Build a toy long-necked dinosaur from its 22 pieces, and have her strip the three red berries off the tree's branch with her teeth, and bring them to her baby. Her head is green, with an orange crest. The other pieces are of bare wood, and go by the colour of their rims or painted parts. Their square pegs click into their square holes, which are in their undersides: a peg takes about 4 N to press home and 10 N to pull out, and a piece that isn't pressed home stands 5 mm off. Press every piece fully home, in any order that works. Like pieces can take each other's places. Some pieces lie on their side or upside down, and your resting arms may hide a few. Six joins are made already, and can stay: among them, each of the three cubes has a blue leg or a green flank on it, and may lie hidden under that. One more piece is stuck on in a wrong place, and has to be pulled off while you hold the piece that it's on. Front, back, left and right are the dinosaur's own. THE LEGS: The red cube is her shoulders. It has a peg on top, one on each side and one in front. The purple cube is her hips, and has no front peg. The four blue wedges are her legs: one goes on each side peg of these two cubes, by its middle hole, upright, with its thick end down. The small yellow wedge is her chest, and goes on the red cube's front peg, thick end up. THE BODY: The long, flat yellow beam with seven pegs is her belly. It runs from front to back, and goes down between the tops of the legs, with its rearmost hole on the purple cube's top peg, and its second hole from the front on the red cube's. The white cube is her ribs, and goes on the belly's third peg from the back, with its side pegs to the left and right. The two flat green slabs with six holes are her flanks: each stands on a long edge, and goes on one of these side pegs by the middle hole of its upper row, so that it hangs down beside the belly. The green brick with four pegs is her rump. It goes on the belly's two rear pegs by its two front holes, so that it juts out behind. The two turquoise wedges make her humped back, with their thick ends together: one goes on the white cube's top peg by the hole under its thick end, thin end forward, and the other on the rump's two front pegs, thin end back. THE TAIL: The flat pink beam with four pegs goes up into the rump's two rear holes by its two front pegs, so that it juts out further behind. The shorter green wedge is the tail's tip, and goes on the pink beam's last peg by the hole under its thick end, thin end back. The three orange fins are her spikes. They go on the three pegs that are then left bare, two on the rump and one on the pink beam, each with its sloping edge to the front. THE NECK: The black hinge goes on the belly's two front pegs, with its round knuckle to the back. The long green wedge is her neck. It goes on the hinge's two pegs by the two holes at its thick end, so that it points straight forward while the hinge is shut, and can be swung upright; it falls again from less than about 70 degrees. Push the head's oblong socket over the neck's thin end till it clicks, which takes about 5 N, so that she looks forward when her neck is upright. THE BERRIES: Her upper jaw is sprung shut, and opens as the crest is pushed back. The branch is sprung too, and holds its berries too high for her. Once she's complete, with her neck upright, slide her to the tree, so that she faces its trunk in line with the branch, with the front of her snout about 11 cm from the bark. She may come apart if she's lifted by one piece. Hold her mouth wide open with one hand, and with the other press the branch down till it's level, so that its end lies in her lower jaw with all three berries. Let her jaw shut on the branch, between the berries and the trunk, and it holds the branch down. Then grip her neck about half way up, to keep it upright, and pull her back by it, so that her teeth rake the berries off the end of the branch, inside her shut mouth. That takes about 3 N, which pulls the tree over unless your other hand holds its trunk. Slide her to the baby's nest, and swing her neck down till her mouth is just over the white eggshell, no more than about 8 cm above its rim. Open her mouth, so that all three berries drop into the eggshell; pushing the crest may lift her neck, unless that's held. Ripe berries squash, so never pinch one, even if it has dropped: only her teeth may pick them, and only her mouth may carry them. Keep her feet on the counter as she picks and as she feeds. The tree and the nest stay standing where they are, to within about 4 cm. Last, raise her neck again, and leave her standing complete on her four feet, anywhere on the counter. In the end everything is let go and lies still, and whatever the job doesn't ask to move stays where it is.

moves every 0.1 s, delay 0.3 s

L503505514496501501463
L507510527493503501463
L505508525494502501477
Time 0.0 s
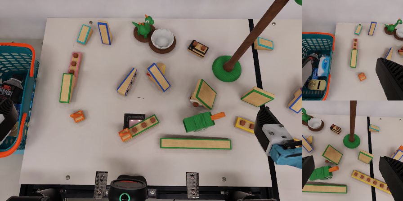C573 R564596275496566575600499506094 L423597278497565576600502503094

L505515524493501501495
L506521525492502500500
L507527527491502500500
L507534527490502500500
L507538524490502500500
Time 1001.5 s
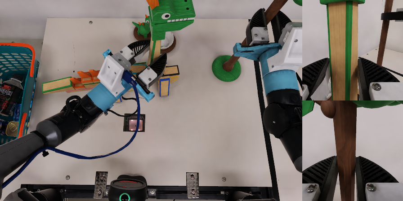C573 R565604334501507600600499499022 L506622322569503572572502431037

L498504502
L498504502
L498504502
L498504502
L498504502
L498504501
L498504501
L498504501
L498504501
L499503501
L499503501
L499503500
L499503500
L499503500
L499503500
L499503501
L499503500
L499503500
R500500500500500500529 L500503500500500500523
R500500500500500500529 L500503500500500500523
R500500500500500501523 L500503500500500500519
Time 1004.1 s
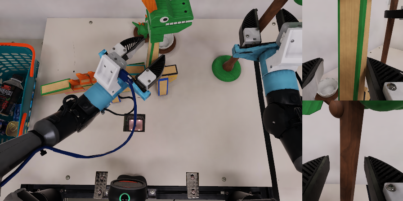C573 R565604334501507600600492500049 L504624323568505573573502432060

R501500500500501506500 L505497498
R501500500500501506500 L506497498
R501500500500501506500 L506497498
R501500500500501507500 L505497498
R501500500500500507500 L505497498
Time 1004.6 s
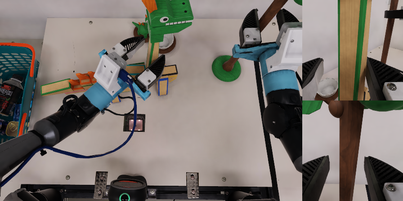C573 R565604334501507600600492500049 L504624323568505573573502432060

R501500500500500507500 L505497498
R500500500500501507500 L505497498
R501500500500501507500 L505497498
R501500500500501507500 L505497498
R501500500500501507500 L505497498
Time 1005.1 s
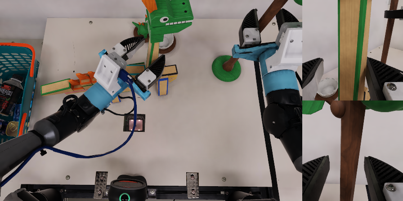C573 R565604334500507600600491500049 L504624323568505573573502432060

R501500500500501507500 L504496498
R501500500500501507500 L504495499
R501500500500501507500 L503494499
R501500500500501506500 L503494498
R501500500500500505500 L503493498
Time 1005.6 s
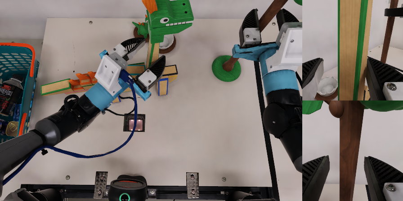C573 R565604334501507600600492500049 L504625323568506573573502432060

R500500500500500505500 L503493498
R500500500500500505500 L503493498
R500500500500500505500 L503493498
R500500500500500505500 L503493498
R500500491500500505500 L493494490501500499500
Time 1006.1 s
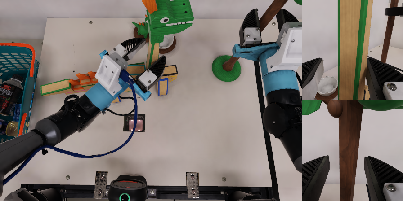C573 R565604334501507600600493500049 L504625323568506573573502432060

R500499481500501504500 L482495483
R500499471499501504500 L472489477503497500500
R500499465499501504500 L468480475507495500500
R499501472499500504500 L475479481507496500500
R499502483499500504500 L477472486509494501526
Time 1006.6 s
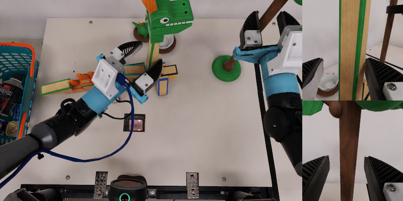C573 R565603330501507600600494499049 L499626319567507574574501433060

R499503492499500504500 L476466489511491502526
R499502496500500504500 L476467490511490504514
R499502496500500504500 L474470491510489506500
R499502497500500504500 L472472491509489507500
R499501497500500504500 L474475492507490507500
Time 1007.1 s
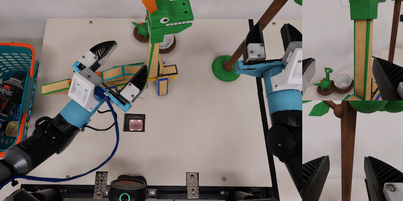C573 R565603324502508600600494499049 L487615315557499582582512443085

R500500497500500504500 L472476494505489510500
R500500497500500504500 L469478495502488513500
R500500497500500504500 L476482496501491511500
R499500497500500504500 L480487498498493513500
R499500497500500504500 L479491500494494515500
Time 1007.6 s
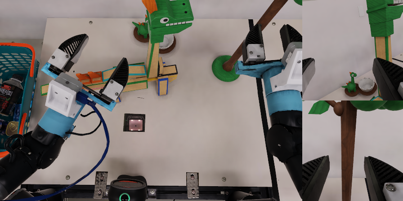C573 R565603324501508600600494499049 L474605314542498591588527460085

R499500497500500504500 L484499501489498517500
R500500497500500504500 L490505501486501517500
R500500497500500504500 L499512501484506515500
R500500497500500504500 L504516500483508514500
R499500497500500504500 L508520501483510512500
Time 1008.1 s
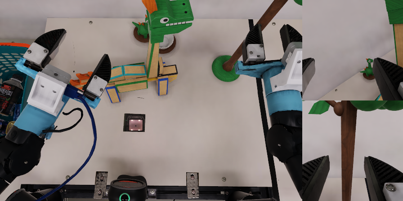C573 R565603324501508600600494499049 L465605315534516593583542463085

R499500497500500504500 L511524502482512512500
R499500497500500504500 L515526501482514512500
R500500497500500504500 L516526500482515510500
R500500497500500504500 L516526499483515509500
R500500497500500504500 L516527499483516508500
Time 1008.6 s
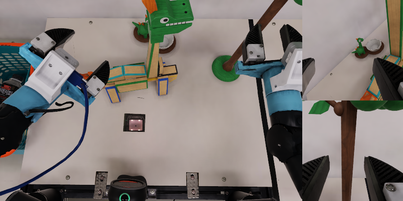C573 R565603324501508600600494499049 L467615315540547578567543440085

R499500497500500504500 L516527498483516507500
R499500497500500504500 L517527498483517507500
R499500497500500504500 L517528497483517507500
R500500497500500504500 L516528496482517506500
R500500497500500504500 L514527495483516505500
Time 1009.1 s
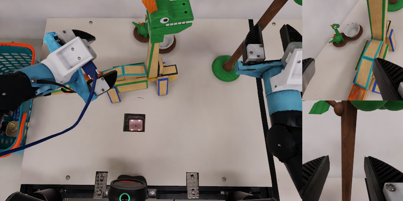C573 R565603324501508600600494499049 L472626315548567557549533420085

R500500497500500504500 L511524495485514505500
R499500497500500504500 L509519495488512504500
R499500497500500504500 L505511495493508502500
R499500497500500504500 L503509495495507502500
R500500497500500504500 L503508496495507502500
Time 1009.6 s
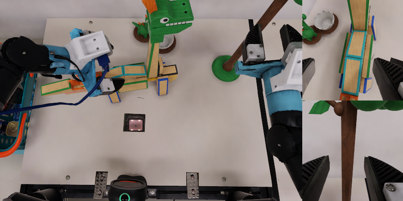C573 R565603324501508600600494499049 L477638315552580530531515406085

R500500497500500504500 L504507497495506502500
R500500497500500504500 L504507496495506502500
R499500497500500504500 L503507496495506502500
R499500497500500504500 L503507496495506502500
R500500497500500504500 L502507496495506502500
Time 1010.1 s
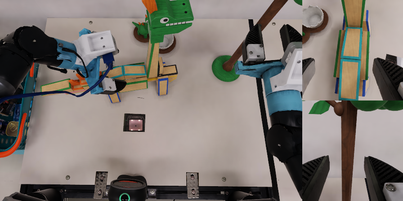C573 R565603324501508600600494499049 L478642315552583521524509403085

R500500497500500504500 L501504496497504501500
R500500497500500505500 L500502496498503501500
R499500497500500504500 L500500496
R499500497500500504500 L500499496
R499500497500500504500 L500498497
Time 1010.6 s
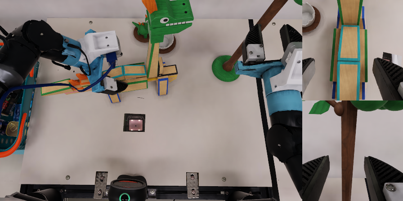C573 R565603324501508600600494499049 L479645314552584514520504402085

R500500497500500504500 L500498497
R500500497500500504500 L500498497
R500500497500500505500 L500499497
R500500497500500504500 L500499497
R500500497500500504500 L500499497
R499500497500500504500 L500499497
R499500497500500504500 L500499498
R499500497500500504500 L500499498
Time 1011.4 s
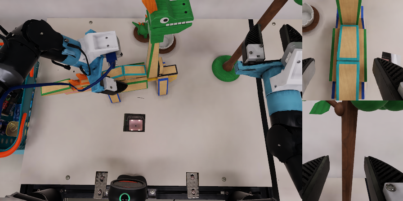C573 R565603324501508600600494499049 L479644314552584514519504402085

R500500497500500505500 L500499498
R501500497500500505500 L500499497
R500500497500500505500 L500499497
R499500497500500504500 L500499498
R500500497500501504500
R500500497500501504500
R501500497500501504500
R501500497500500504500
R500499497501500504500
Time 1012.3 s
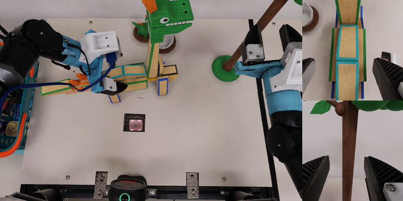C573 R565603324501508600600494499049 L479644314552584513519504402085

R499500497500500504500
R499500497500500504500
R500500497500500505500
R501500497500500504500 L507508499
R500500497500500505500 L512514499
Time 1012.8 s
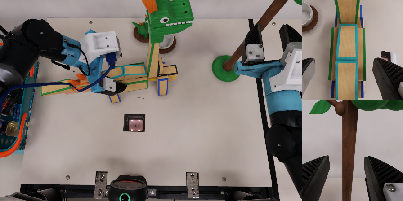C573 R565603324501508600600494499049 L479644313552584513518504402085

R500500497500500504500 L514518500
R500500497500500504500 L512520501
R500500497500500504500 L508515502
R500500497500500504500 L507512503
R500500497500500505500 L507511504
R500500497500500505500 L507511503
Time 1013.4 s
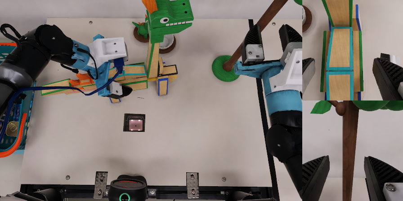C573 R565603324501508600600494500049 L483649312551585511516503401085

R501500497500501504500 L507511503
R501501498 L506511503
R501501498 L506511503
R501501498 L505509502
R500501498 L503507502
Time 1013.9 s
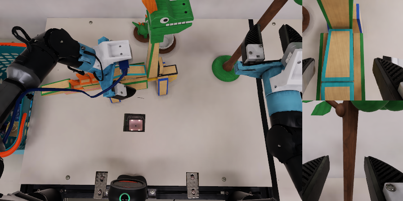C573 R565603324501508600600496499049 L485652313552585512516504401085

R500501498 L502505502
R500501498 L501504502500499499460
R500501498 L501504501500499499460
R500501498 L501504501500499499460
R500501498 L501504500499499499460
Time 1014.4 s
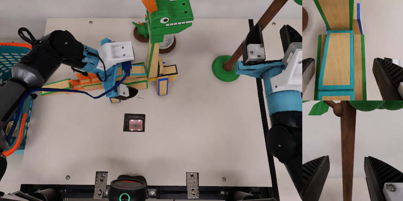C573 R565603324502508600600496499049 L486654313552585512516504401071

R500501498 L501504499499499499460
R500501498 L501504499499499499460
R500501498 L501504499
R500501498 L501504499
L501504499
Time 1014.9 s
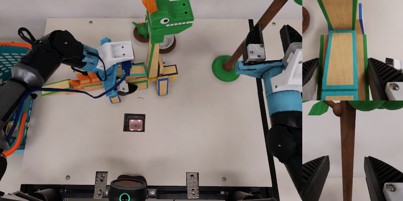C573 R565603323502508600600496499049 L486654313552585513517504401063

L501504499
L501504499
L501504499
L501504499
L501504499
L501503499
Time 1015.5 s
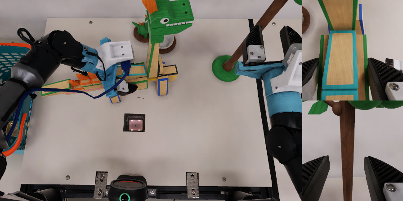C573 R565603323502508600600497499049 L486653313552584513517504402063

L501503499
L501503499
L501503499
L501503499
L501503499
L501503499
L501500499
L501497499
L499496499499498500490
L497496499500495500490
L494497497499492500490
L492497496499489500490
L490498494499488500490
L489498492499487500490
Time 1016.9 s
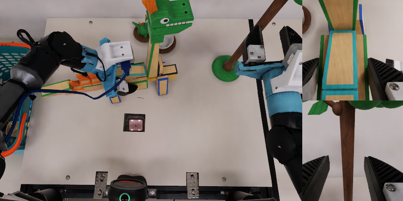C573 R565603323502508600600498499049 L486653314552584515521505402063

L487498490499486500490
L485498488498484501490
L483499486498484501490
L481499484499484501490
L478499483499486501490
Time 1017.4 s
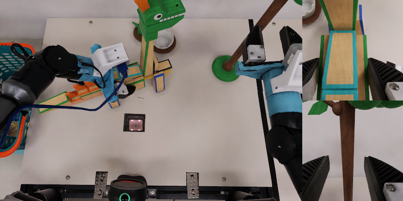C573 R565603323502508600600498499049 L482653312549583526540505409063

L476499482499486501490
L475499483499488501490
L473499484499489501490
L473499485498490501490
L472499486498491501490
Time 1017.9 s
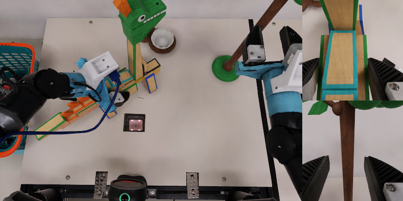C573 R565603323502508600600498499049 L475653305543583535558504419063

L471499488499491501490
L471499490499492501490
L472499492500493502490
L472499493500494502490
L473499494500494502490
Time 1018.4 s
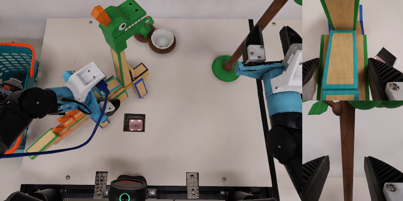C573 R565603323502508600600498499049 L468653299539584538566503425063

L475499495500495502490
L480499497500497502490
L482499498500497502490
L482499498500498502490
L483499498
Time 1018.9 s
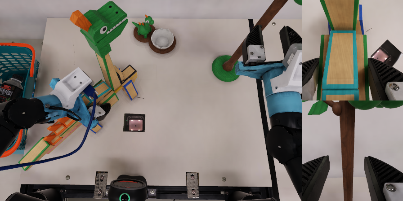C573 R565603323502508600600498499049 L461653296537584540571503430063

L484499498
L484499498500498502490
L486500498
L488499499
L490499500
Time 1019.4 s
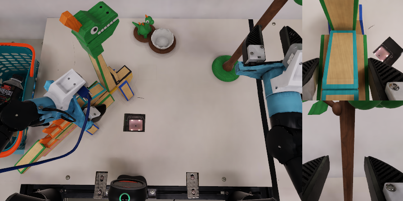C573 R565603323502508600600498499049 L459653296537584541572502431063

L490499501
L490502501
L491505501
L490504501
L490504501
L490504501
L490504501
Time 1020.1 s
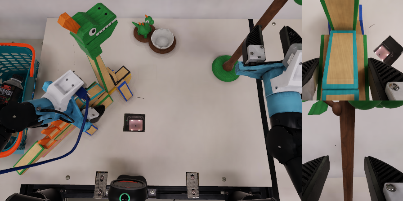C573 R565603323502508600600498499049 L458653295537583541572502431063

L490504501
L490504501
L491503501
L491504501
L491504501
L491504501
L491504501
L491504501
L492503501
L492503501
L492503501
L492503501
L492503501
L492503501
L492503501
L492503501
L492503501
L492503501
L492500501
L492497501
L490497501
L487497502
L487497502
L488498501
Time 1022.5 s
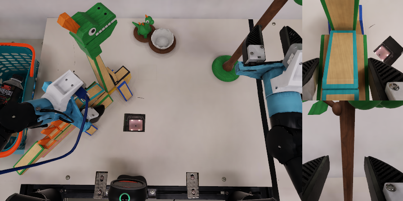C573 R565603323502508600600498499049 L458653295537583541573502431063

L490498501
L491498501
L492498501
L493498501
L494498501
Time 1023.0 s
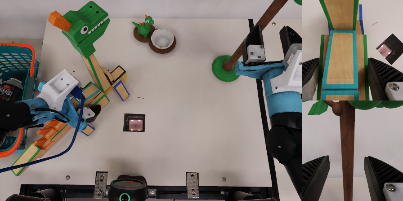C573 R565603323502508600600498499049 L455653295536584541573501432063

L495498502
L495501501
L496504501
L496504501
L496503501
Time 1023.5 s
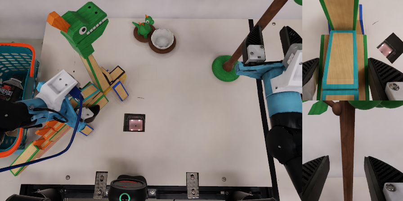C573 R565603323502508600600498499049 L454653295536584541573502432063

L496503501
L496503501
L496503501
L496503501
L496503502
L496503501
L496503501
L496503501
L496503502
L496503501
L496503501
L496503502
L496503502500499501525
L496503501500499501525
L496503502500499501520
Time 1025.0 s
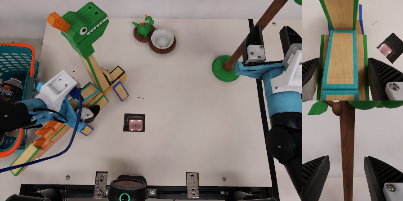C573 R565603323502508600600498499049 L454653295536584541573502432063

L502497503
L504494505
L504494504
L505494504
L505494504
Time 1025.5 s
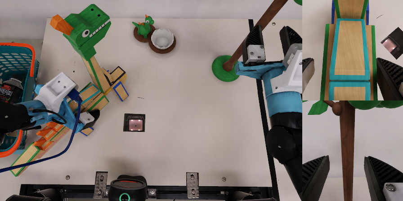C573 R565603323502508600600498499049 L452656294533585540574502433086

L505493504
L505493504
L505494504
L505493504
L505493504
L505493504
L505493504
L505493504
L505494504
L504494504
L503495503
L502496503
L502497502
L502497502
L502497502
L502496503
L502497502
L502497502
L502497502
L502497502
L502497502
L502498502
L502498502
L502498501
L501498501
L501498501
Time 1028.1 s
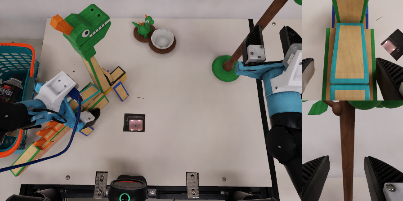C573 R565603323501508600600498499049 L452655295534585541574503432086

L501498501
L501499501
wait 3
R486495496501496500494 L496489496
R472491492502492500494 L491479490
R472492492502492501500 L491479489
R469496490501491500500 L487475484
R465499488501490500500 L485471481
R460499486502489500500 L483466478
R460500485502489500500 L483463482501497500500
R462500485503489500500 L484461486502493500500
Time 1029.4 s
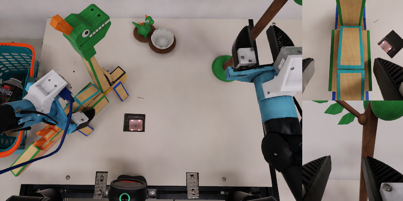C573 R553600319489504599599499511044 L449646292535584542573503432086

R462501485504489500500 L484460490503490499500
R474500489503492500500 L488472492501492499500
R473502489503492500500 L489475495502491499500
R469504487503491501500 L489474498503489498500
R462506485504489501500 L488468500505486498500
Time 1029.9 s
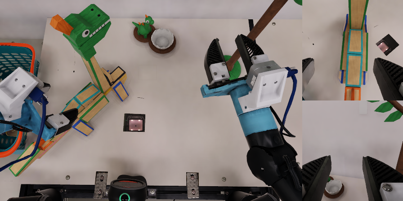C573 R537601313473501596596500527044 L443630289532581549579506439086

R460509485503488501500 L488469502506485498500
R460512487503488501500 L488472504506484497500
R458514487503488501500 L489474505506484497500
R457514488503488500500 L489475508507484497500
R457513489503489500500 L489475509508483498500
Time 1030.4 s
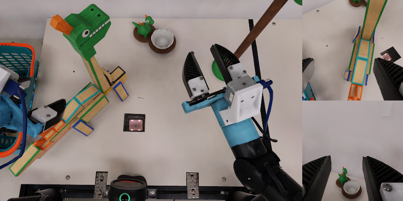C573 R521603306458496590591500542044 L439618291524577560589506456087

R457513489503489500500 L489476510508483498500
R457512490503489501500 L488476511508483497500
R456512491503489501500 L488475511509483497500
R456511492503488501500 L488475511509484497500
R454507494503489501500 L487473510509483498500
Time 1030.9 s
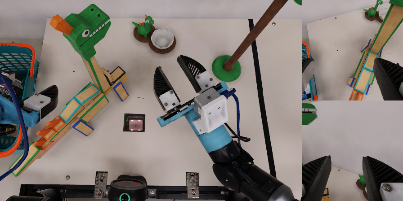C573 R506607302445492583584500555044 L436610294514572568596506474086

R454504495503489502500 L486471510509483498500
R456503496503490501500 L487473509509484498500
R468502497502492501500 L489481507506488498500
R473501498502494501500 L492491504503493499500
R476501499502495501500 L494498501501496501500
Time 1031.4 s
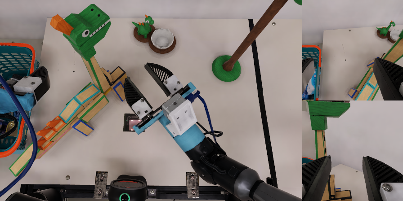C573 R488612299434489574575499567044 L433599299501562578600504496087

R477500500502495501500 L496501500
R480500500502495500500 L496501500
R482500500501496500500 L496502500
R485501500501497500500 L496503499
R486502500501497500500 L496502499
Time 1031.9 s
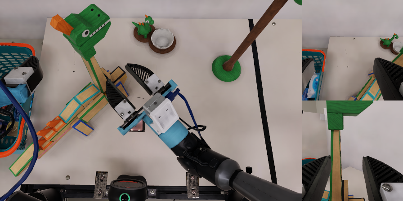C573 R479612299429487569570498571044 L432596300498559581600502501087

R487502500501497500500 L496503499
R487501500501497500500 L496503500
R488500499501497500500 L496503500
R491500499 L496503500
R494501500 L496503500
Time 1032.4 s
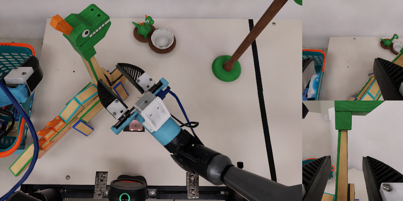C573 R475612299427486567568497574044 L432596300498559580600502501087

R495502500 L496503500
R496502500 L496502499
R496501500 L497502499
R496500500 L497503500
R496501500 L497502500
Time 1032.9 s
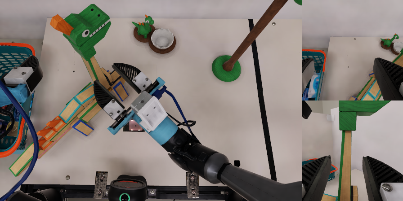C573 R474612299426486566567497574044 L432596300498559581600502501087

R497501500 L497502500
R497501500 L497502500
R497501500 L497502500
R497501500 L497502500
R497501500 L497502499
R497501501 L497502499
R498500501 L497502500
L497502500
L497502500
L497502500
R489496510502500503500 L497502500
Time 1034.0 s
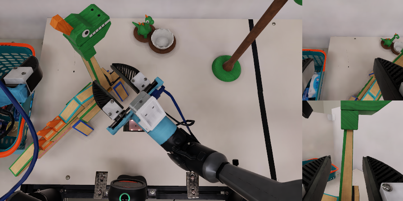C573 R473612299425486565566497575044 L432596300497559580600502501087

R478492519503501505500 L497502500
R481493516503501504500 L497502500
R483494516502501502500 L498501499
R485494518
R489496513500501501485 L499502500
R494501507499500499485
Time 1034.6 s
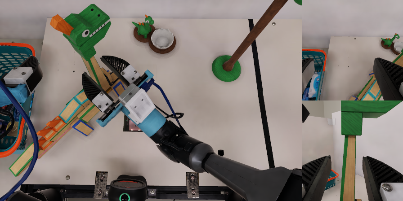C573 R466610304426480564566497575044 L432596300497559580600503502087

R501505506496500501492
R506505509494500503500
R508504511492500504500
R510503512492500505500
R513503515489500507500
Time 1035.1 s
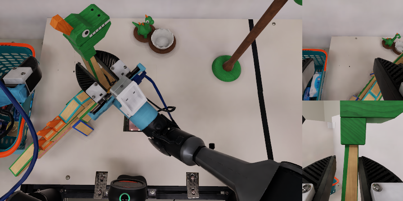C573 R463608307427478564566500575030 L431597300496560580600503502087

R516503518487500510500
R519504521485501511500
R520505522484501512500
R520507521484500512500
R519508520485500512500
